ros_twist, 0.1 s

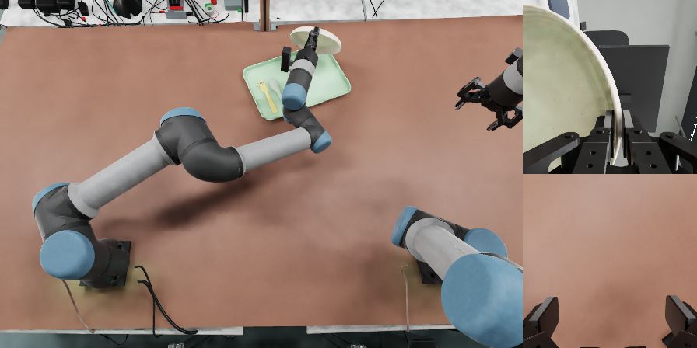R 334 -529 317, 4 1 -100, -66 -75 -3, 85. L 746 -159 203, 95 -32 0, 0 0 100, 6. Camera -102 21 1029, 37 1 -93, -1 -100 -2

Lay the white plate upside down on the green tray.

right_twist: {linear: {x: 0.000, y: 0.000, z: 0.000}, angular: {x: 0.00, y: 0.00, z: 0.00}}
right_gripper: {position: 0.085}
left_twist: {linear: {x: 0.003, y: -0.002, z: -0.029}, angular: {x: 0.00, y: 0.00, z: 0.00}}
left_gripper: {position: 0.000}
